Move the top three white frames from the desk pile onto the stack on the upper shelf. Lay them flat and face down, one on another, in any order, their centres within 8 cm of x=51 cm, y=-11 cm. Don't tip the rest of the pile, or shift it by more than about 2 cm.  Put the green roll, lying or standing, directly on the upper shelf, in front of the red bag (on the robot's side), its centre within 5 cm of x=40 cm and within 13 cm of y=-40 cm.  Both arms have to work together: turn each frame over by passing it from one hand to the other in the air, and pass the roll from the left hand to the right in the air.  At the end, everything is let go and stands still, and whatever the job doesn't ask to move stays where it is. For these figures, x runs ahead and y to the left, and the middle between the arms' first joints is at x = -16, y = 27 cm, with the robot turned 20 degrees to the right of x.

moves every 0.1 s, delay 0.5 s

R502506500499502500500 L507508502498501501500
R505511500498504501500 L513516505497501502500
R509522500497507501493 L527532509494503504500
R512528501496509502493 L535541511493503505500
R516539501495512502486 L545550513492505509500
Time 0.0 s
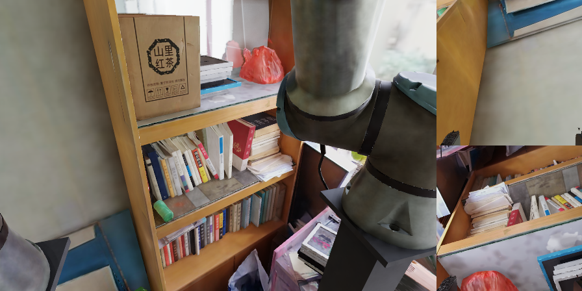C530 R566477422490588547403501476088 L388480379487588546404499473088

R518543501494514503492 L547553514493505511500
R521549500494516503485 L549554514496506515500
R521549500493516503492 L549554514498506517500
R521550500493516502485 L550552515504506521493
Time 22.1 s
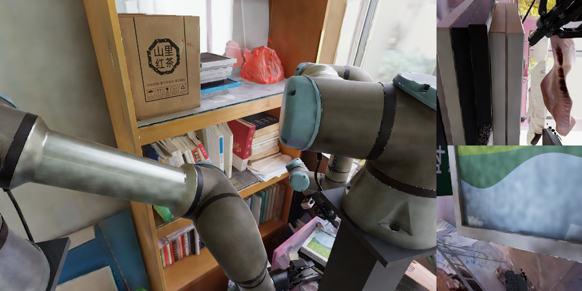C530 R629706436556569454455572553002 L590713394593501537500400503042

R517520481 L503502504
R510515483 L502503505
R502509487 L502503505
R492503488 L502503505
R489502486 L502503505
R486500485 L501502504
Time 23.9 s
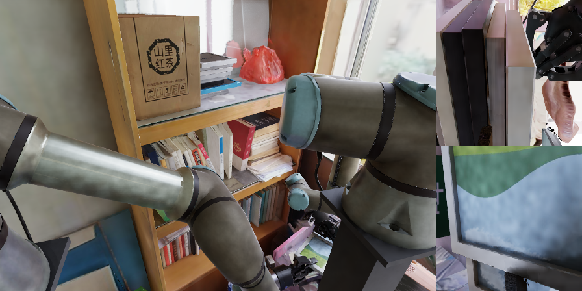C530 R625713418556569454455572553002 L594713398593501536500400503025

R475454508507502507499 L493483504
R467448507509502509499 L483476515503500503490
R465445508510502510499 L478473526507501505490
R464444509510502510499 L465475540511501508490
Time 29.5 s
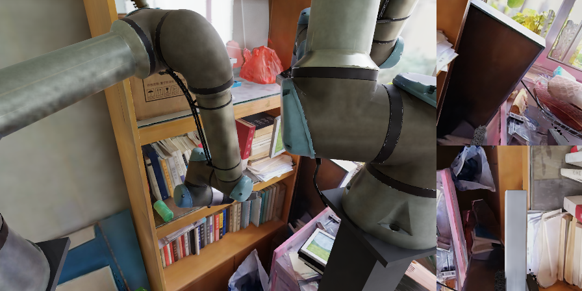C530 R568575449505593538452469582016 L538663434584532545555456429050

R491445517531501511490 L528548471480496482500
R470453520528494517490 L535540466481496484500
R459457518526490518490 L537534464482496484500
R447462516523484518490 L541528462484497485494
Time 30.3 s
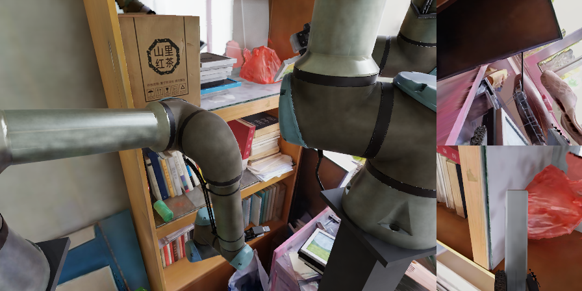C530 R566529453499542591470413540016 L554699419589514543530410468050

R444513504507476514490 L542524463485497487500
R458518500503482509490 L538522471490498491500
R470514498502487506490 L534520479493499495500
R487508498501494502490 L524514488
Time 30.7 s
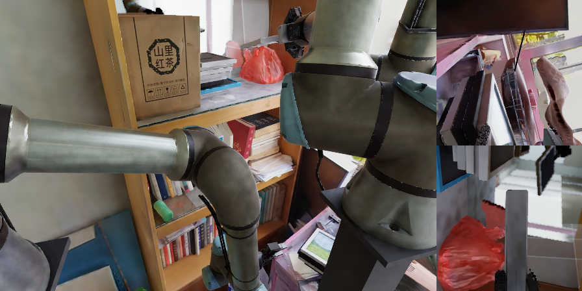C530 R545520457469516594486402512016 L570707405589506544513402487043

R494503499 L517510492
L506506497
L502504498
L498503499
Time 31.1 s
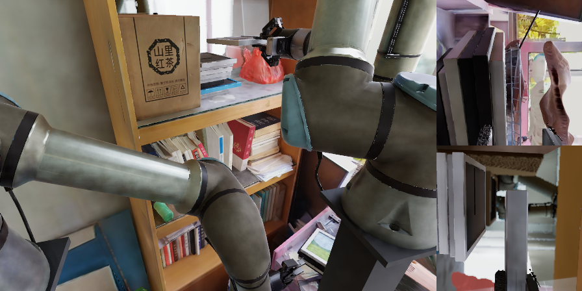C530 R529525458446504584497400503016 L584715395589501546500400501042

L498502499
L498502500
L498502500
hold
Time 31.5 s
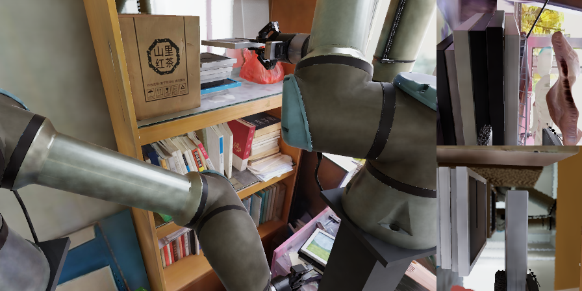C530 R528526458443503582498400503016 L589717393589501546500400503042

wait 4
R492504506
R483507512
R466514523501498501490
R457518529501497502490
R454520533502497502490
R459519531
R468517527
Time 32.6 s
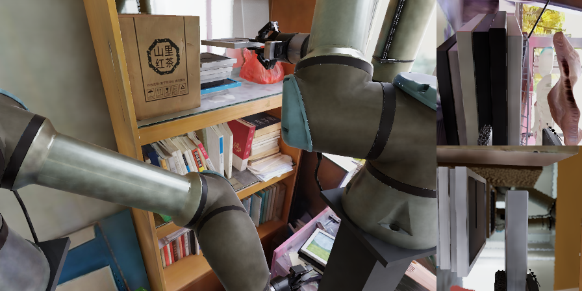C530 R525526460443503582498400502016 L588717393589501546500400503042

R474516524
R486515514
R493515507
R499510501
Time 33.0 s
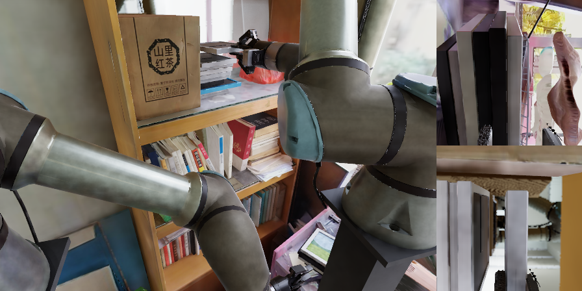C530 R510532470441500581500400500016 L588717393589501546500400503042

R499505501
R499501500500499501529
R499501500500499501529
R500501500500500500529
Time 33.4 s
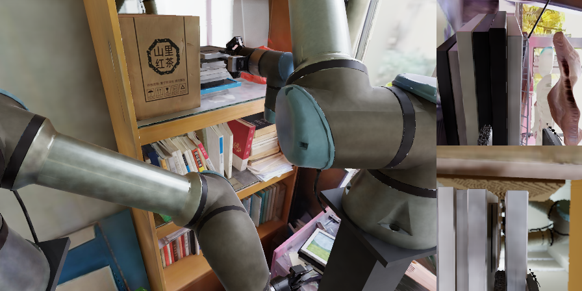C530 R503537476441500581500400500017 L588717393589501546500400503042

R501501501500500500519
R506501492500500500506
R511500483
R528507474498502498500
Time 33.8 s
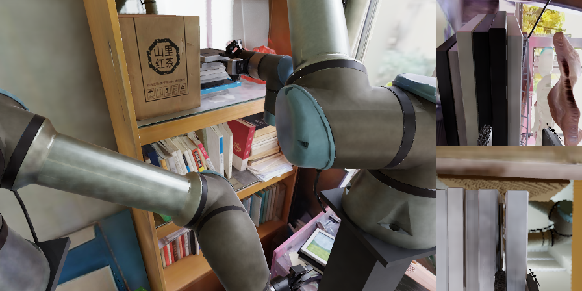C530 R503538476440500580500400500026 L588717393589501546500400503042

R539511471497503496500
R550528485493507491500
R553540501490509487500
R555552511487510485495
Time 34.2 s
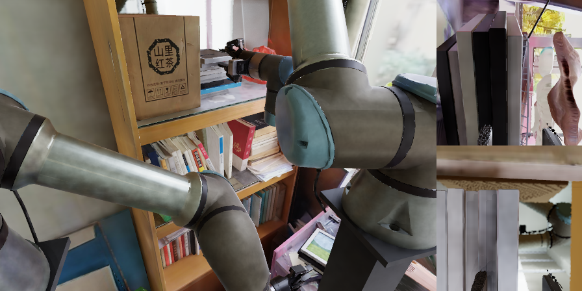C530 R505539474440500580500400500046 L588717393589501546500400503042

R555553508486509485495
R553554504486508486493
R552555501486507486500
R550558496485506487500
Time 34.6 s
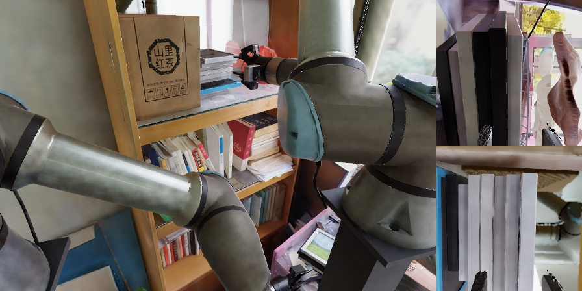C530 R521547468447511584491401508046 L588717393589501546500400503042

R549560493484505488500
R543562487482504490495
R539563483481503491495
R529565475479502494492
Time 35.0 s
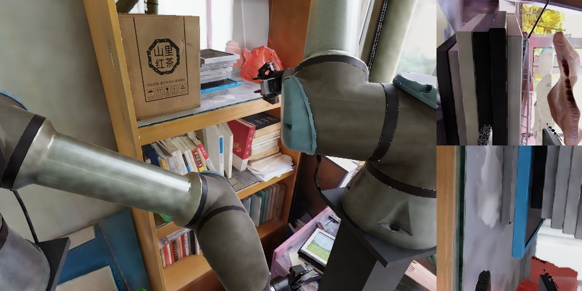C530 R540567471460535585475407526039 L588717393589501546500400503042

R524566471477502496500
R516567467476502498494
R512567465476501498500
R512567465476501497495
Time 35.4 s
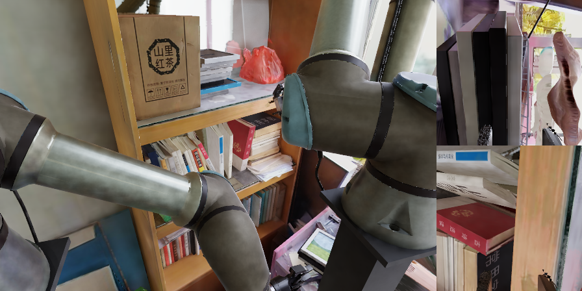C530 R556589467471557577465419547034 L588717393589501546500400503042

R514566465476501496500
R518566467477500495494
R519566467477499495500
R523565469477498494494
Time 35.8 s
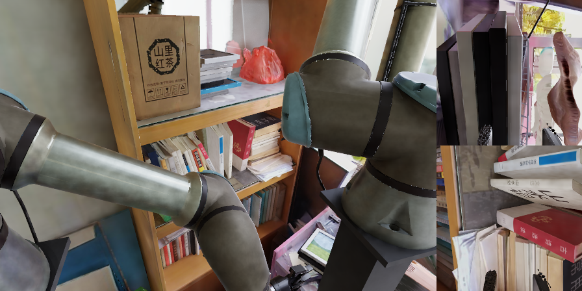C530 R563613456475578557463438569028 L588717393589501546500400503042

R526564470477498492500
R530564472478497491494
R533563474479497490500
R537562478479496489494
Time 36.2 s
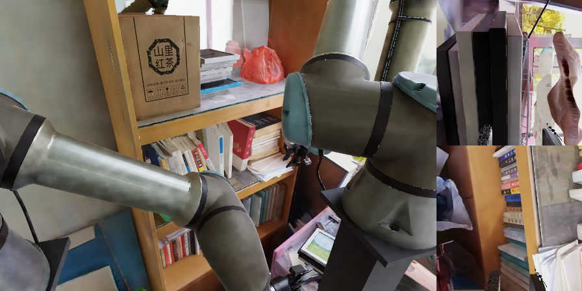C530 R569637443480593532460463584022 L588717393589501546500400503042

R540561480479495488500
R543559485480493486495
R546557488480492485500
R549555494481491484494
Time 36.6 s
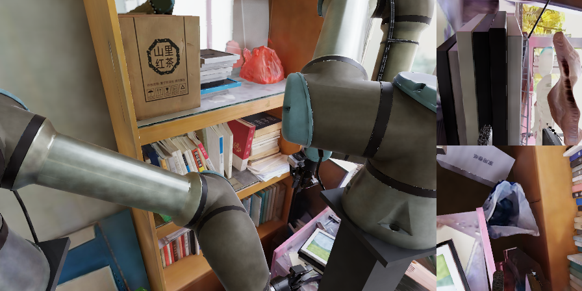C530 R580660433490599504455492589016 L588717393589501546500400503042

R552554498481491483500
R554550505482489481493
R556547511482488479500
R551538517484488479494
